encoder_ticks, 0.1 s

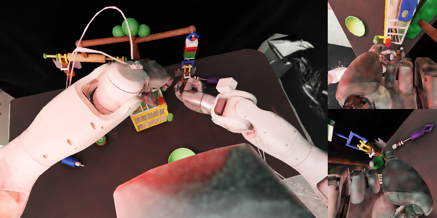R joints 28 -43 56 110 128 -13 25, 504 -143 177, 94 -11 -32, -13 -99 -4, 42, tips -47 -71 200, -43 -120 199, -23 -78 100, -3 -80 92, 15 -86 82. L joints 94 -32 4 97 -107 40 -3, 453 -25 240, 0 -1 -100, 77 -64 1, 37, tips -45 79 195, -44 125 197, -19 78 98, 0 79 93, 19 85 82. Camera 190 34 806, 35 -10 -93, -27 -96 0
2363,1555,2686,3299,3510,1897,2330,42,-47,-71,200,-43,-120,199,-23,-78,100,-3,-80,92,15,-86,82,3122,1679,2095,3148,834,2499,2017,37,-45,79,195,-44,125,197,-19,78,98,0,79,93,19,85,82

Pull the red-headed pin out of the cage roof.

2363,1555,2686,3299,3510,1897,2330,44,-47,-71,200,-43,-119,199,-23,-78,100,-3,-80,92,15,-86,82,3122,1685,2093,3146,836,2504,2015,36,-45,79,195,-44,125,197,-19,78,98,0,79,93,19,85,82
